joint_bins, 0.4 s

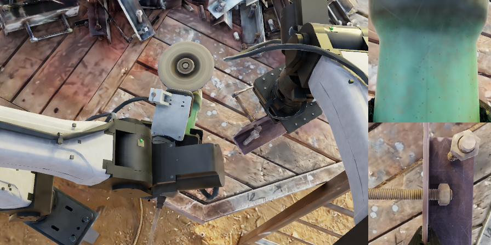R joints 29 107 91 -67 7 58, 340 -66 133, 16 -4 -99, -50 -87 -4, 3. L joints -58 72 38 -33 -39 -71, 225 73 102, 69 8 -72, 29 -94 17, 60. Camera 0 0 701, 38 11 -92, 49 -87 10

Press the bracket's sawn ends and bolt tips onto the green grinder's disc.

131 143 109 151 158 112 0 152 141 128 133 132 139 53
